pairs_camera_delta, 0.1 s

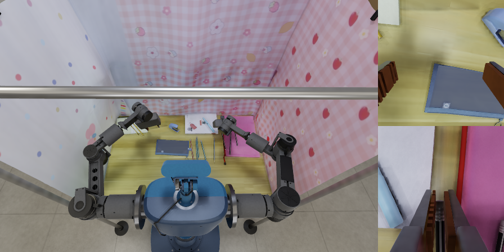R 226 -6 1375, -4 11 99, 100 -5 5, 6. L -237 10 1277, 11 37 92, 97 -24 -2, 68. Camera 1196, 2 -56 -83

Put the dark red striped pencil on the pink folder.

R: position x=+57 y=-17 z=+10 rotation rx=+0.0 ry=+0.4 rz=+1.6 grip=-6 | L: rotation rx=+0.1 ry=+0.0 rz=+0.0
